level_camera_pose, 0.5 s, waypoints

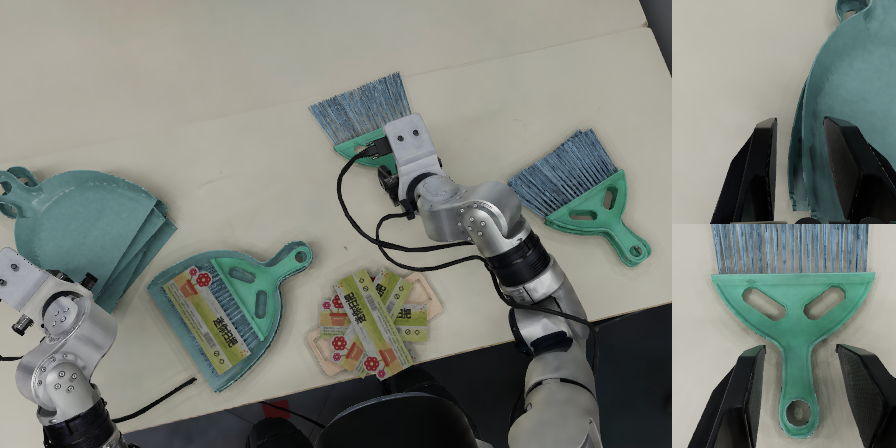R 83 896 335, -25 75 61, 92 -1 39, 42. L -359 851 159, -58 70 42, 59 0 81, 26. Camera 937, 0 96 27, 100 0 0
R521724334475575561592499539042 L410713290442570542559500581026

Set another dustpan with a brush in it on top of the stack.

R520731334474575561592499539042 L410719290442569543560500580027
